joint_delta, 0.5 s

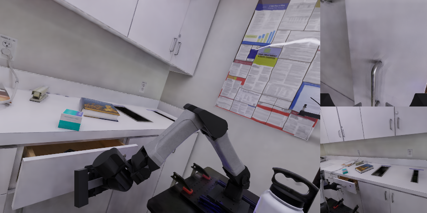R joints 58 142 86 8 49 -50, 389 345 -116, 86 -2 -50, 50 1 87, 40. Camera -37 708 259, 59 -80 -12, -74 -59 31

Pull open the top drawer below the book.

R484547549526491472501
